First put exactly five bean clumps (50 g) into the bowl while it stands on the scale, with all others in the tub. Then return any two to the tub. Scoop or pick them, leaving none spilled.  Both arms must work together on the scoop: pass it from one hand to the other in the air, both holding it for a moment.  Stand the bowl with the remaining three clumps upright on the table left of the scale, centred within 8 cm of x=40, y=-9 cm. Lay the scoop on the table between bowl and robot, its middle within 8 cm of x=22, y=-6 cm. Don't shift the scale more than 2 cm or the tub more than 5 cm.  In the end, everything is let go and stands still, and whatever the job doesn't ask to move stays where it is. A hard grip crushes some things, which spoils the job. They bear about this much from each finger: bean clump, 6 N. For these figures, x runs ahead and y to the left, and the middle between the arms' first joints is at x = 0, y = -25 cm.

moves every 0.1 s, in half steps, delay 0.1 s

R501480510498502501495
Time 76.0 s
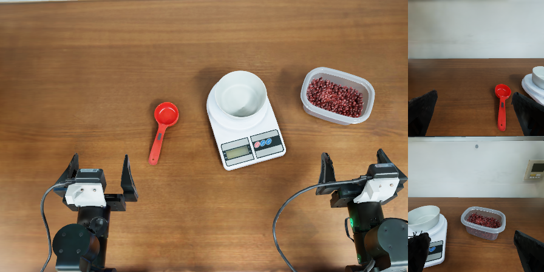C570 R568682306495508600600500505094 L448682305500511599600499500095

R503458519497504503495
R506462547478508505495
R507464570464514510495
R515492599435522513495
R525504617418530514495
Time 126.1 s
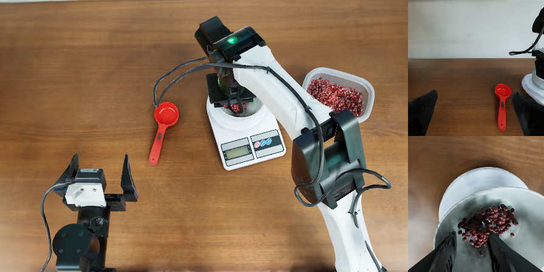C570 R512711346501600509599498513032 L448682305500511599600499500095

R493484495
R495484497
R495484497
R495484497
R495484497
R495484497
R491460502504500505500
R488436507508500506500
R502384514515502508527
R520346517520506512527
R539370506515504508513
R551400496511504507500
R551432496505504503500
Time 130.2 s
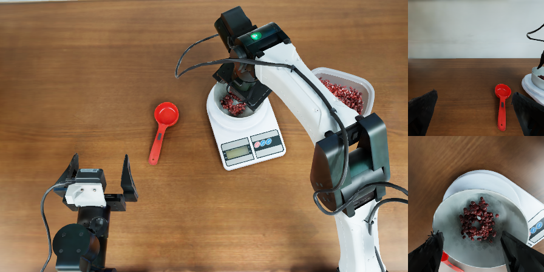C570 R517706349493599515572515433063 L448682305500511599600499500095

R505532493496510498500
R505532493496508498500
R505532493496506498500
R506534492496504498500
R506530492
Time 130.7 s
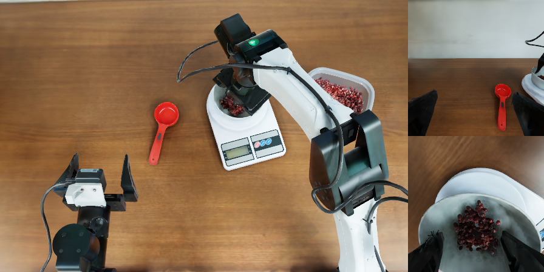C570 R517711349493599515571515431063 L448682305500511599600499500095

R506528492
R505520493497504497495
R506516492497504497495
R506512492497504497495
R505510493499504498495
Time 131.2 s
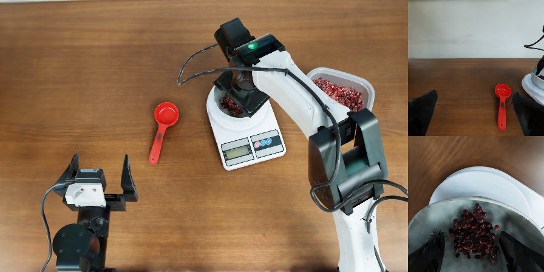C570 R517713349493599514571515431058 L448682305500511599600499500095

R505510493499504498495
R505508493499504498495
R505506493499504498495
R503504495499504498495
R505504493499504498495
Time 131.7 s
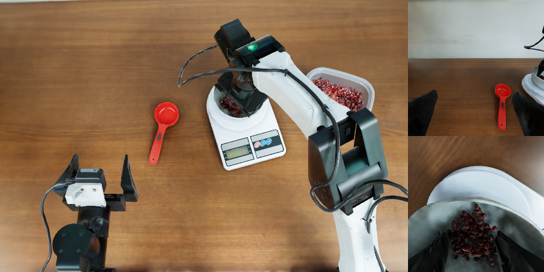C570 R517714349493599514571515431050 L448682305500511599600499500095

R503504495499504498495
R503504495499504498495
R503504495499504498495
R503504495499504498495
R503504495499504498495
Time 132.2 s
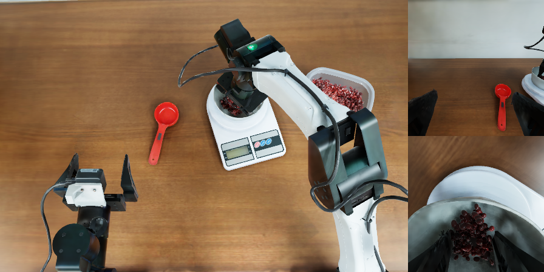C570 R517714349493599514571515431044 L448682305500511599600499500095

R503504495499504498509
R503504495
R498454504507502502500
R493404514515500508500
R492372512516500507500
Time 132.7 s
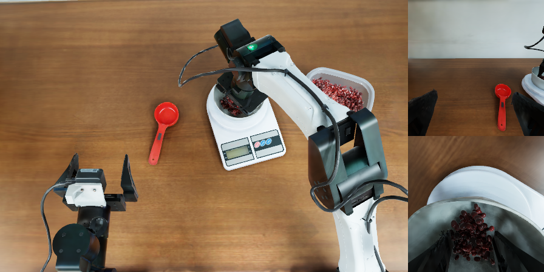C570 R517713348493599513569514429044 L448682305500511599600499500095

R490348513518500509500
R503358513514502507500
R516384513507504502500
R548394504509496498500
R575402499513486497500
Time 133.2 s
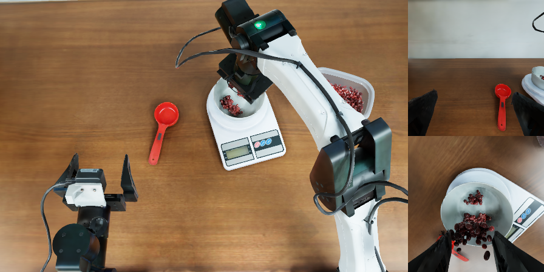C570 R517695348493599513569514429044 L448682305500511599600499500095

R622432505517474489500
R651442509521464485500
R671460511520454478500
R680476509518448472500
R669482505516446469500
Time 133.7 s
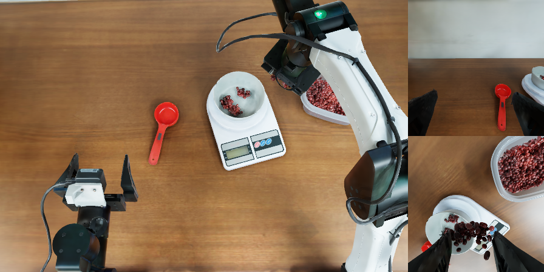C570 R543690349497599517578513439044 L448682305500511599600499500095

R656480502516448469500
R630480503515452472500
R613486501512456474500
R582522499503464479500
R557554496496474485500
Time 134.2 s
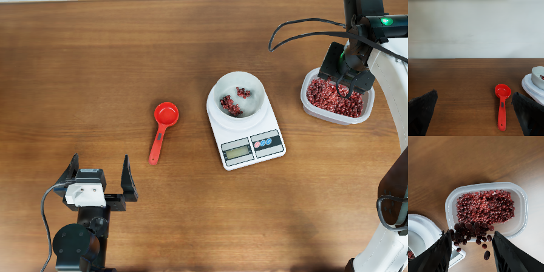C570 R572695350505597522592504462044 L448682305500511599600499500095

R525546495495480488500
R505532496496484493500
R502516499498490494500
R504506499500494494500
R507502502500496494500
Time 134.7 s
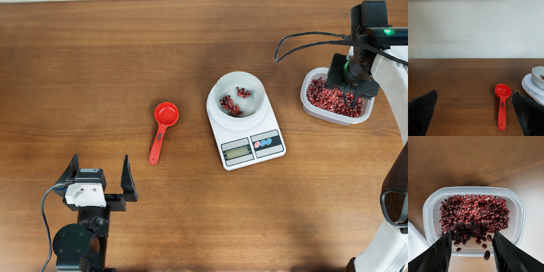C570 R574701350505598521595501469044 L448682305500511599600499500095

R506500500500496494500
R506498500500496494500
R506498500500496494500
R506498500
R506498500
R506498500
R504498502
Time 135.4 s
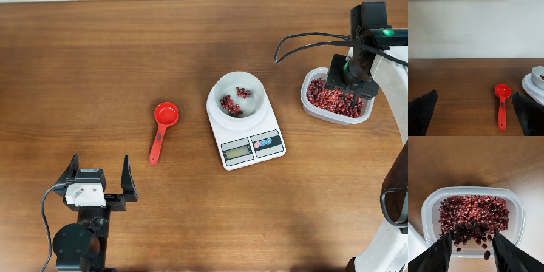C570 R575701350506598521595500470044 L448682305500511599600499500095

hold
hold
hold
hold
R498512501 L508480506498504501491
R498526501500502500500 L519460513497506503491
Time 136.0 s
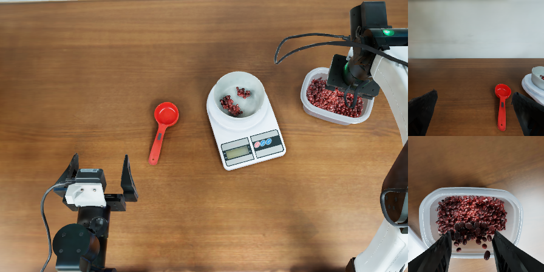C570 R575701350507597521596499471044 L448682305500511599600499500093

R496544495 L530464535478508505495
R496556493498504501500 L537476553462510508500
R496550493 L543506576435510516500
R498538491 L552522587419512518500
R496518495497504500516 L561520598411516522500
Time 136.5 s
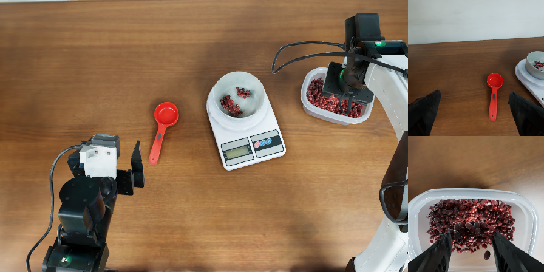C570 R575710350508597522596499471044 L457685316507552585599503490087

R497508497498504501516 L565512605411516522500
R496506498498504501508 L567504608417518520500
R497506497 L569500610423518517500
R497506497 L565508599431518514500
R497506497 L564518592437518509500
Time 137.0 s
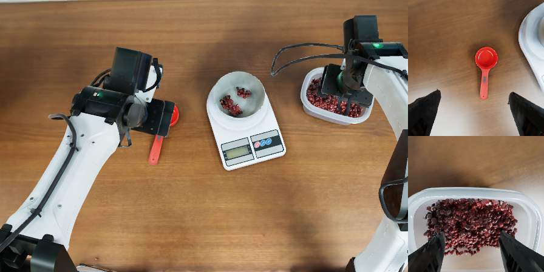C570 R575710350508597522596499470059 L469692335500597526597507476087

R497506497 L556526570449516504500
R497506497 L548532554457514502500
R497506497 L531538534470510502500
R499506498 L520544527483506499500
R497504500 L508546506486504499500
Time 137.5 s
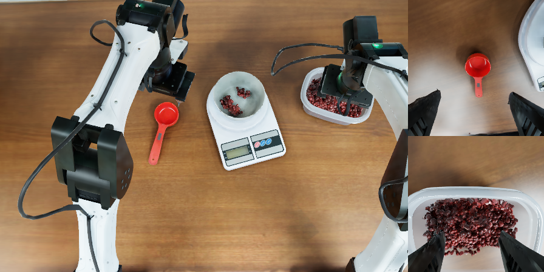C570 R575711349508597521595499469059 L474699345495600496595503470087

L500546494486502499500
L499532493489502499500
L501522492492502499500
L504518492493502498500
L502516493493502498500
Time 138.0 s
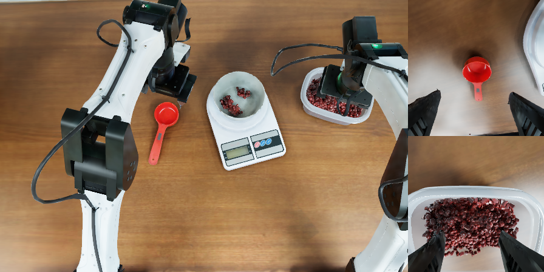C570 R575711349508597521595499469059 L475703346495599491595502469087

L502516490493502498500
L504516492493502498500
L502516490493502498500
L502516490493502498500
L502516490493502498500
L502516490492502499500
L502516490492502499500
L502516493
L500512494
L500512494
L503512495
L503512495
L500512494
L500512494
L500512494
L500512494
L500512494
L502510496
L503510495
L502508496
L502506496
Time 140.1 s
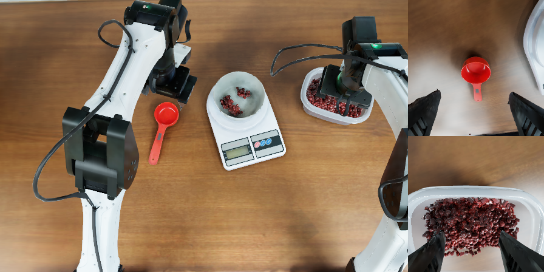C570 R575711349508598521595499469059 L475704345495599490595501468087

L500506494
L502506496
L499506496
L500506497
L502506496
L502506496
L500506497
L500506497
L502506496
L502496496503498497495
L499486496510496497495
L498512491509494495495
L498526491509492495500
L498554488502492499500
L494578484493494501500
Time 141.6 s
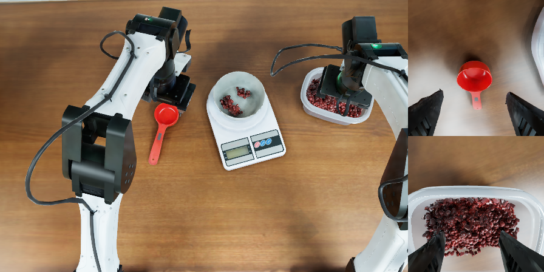C570 R575711349508598521595499469059 L475712344496600491595501469080

L495564488493494501500
L495556491493494501500
L496544493496494501500
L496534495497494500500
L496520495
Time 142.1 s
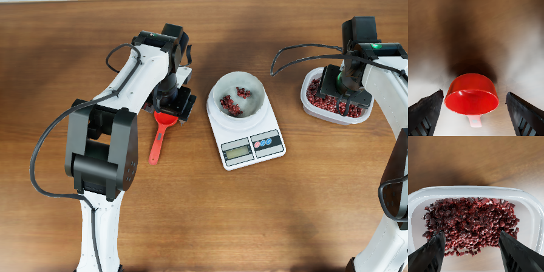C570 R575711349508597521595499469059 L475723342496599489595501469080

L497514497
L496512498497496500495
L496510498497496500495
L496510498497496500492
L496510498497496500492
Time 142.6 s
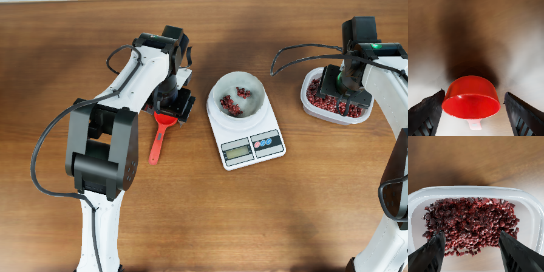C570 R575711349508597521595499469059 L475724342496599489595501469075

L496510498497496500492
L496508498497496500492
L497508500497496500492
L497508500498496501492
L497508500500496500492
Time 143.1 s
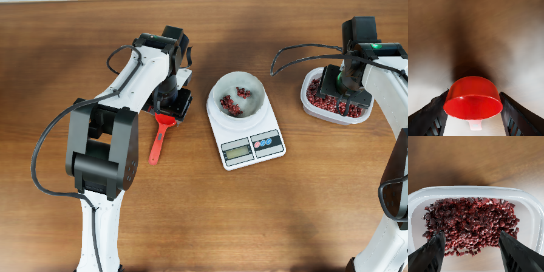C570 R575711349508597521595499469059 L475724342496599489595501469060

L497506500500496500492
L497506500497496500495
L497506500497496500495
L497506500500496500506
L497506503
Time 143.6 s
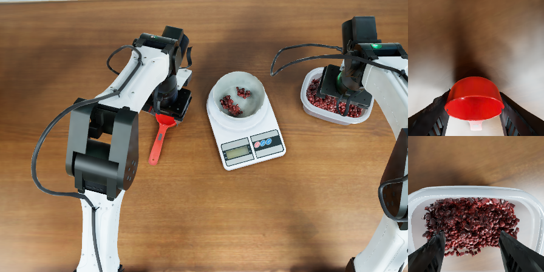C570 R575711349508597521595499469059 L475724342496599489595501469057

L497506500
L497506500
R500450513510500499500 L502462514509496498500
R501402526518500500500 L504418530516496494500
R500368521518500500500 L504384530519496495500
R499352508518500500500 L506360529520496493500
R483352486520490502495 L499354514519496495500
R466358471521482503495 L494356505519494495500
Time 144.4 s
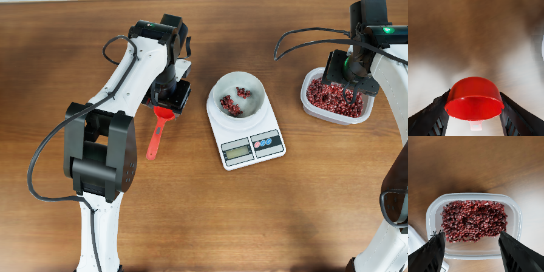C570 R575697352508597525595500469058 L475713343496599489595501469057

R429402434525456508500 L480398480512470495500
R399442407530434511500 L467436460509446495500
R373470380532416513500 L441470424505412496500
R361478371534408513500 L426488403503388495500
R356478373537404513500 L420490392503374495500
